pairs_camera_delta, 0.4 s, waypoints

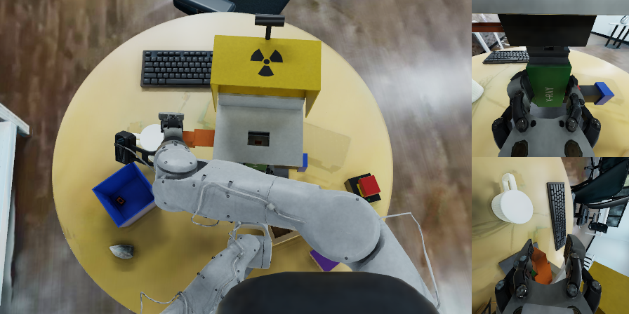R -162 -75 901, -22 -48 85, 12 -88 -46, 62. L 55 -3 970, 9 -94 33, 100 8 -4, 66. Camera 1030, 0 -33 -94

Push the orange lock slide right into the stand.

R: position x=+0 y=+0 z=+0 rotation rx=+0.3 ry=+0.1 rz=-0.1 grip=+1 | L: position x=-1 y=-7 z=-23 rotation rx=+0.4 ry=+0.1 rz=+0.1 grip=-36
